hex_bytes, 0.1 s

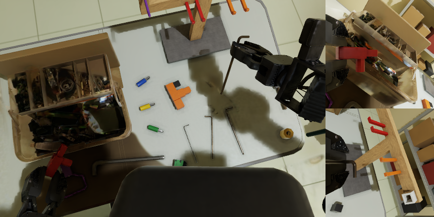R 204 593 310, -39 57 73, 91 35 21, 7. L -301 675 -15, -4 46 89, 71 64 -30, 24. Camera 780, 0 97 23, 100 0 0

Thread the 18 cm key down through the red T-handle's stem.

8317D77F481284681EFFF83B7FA8297FA815847FFF
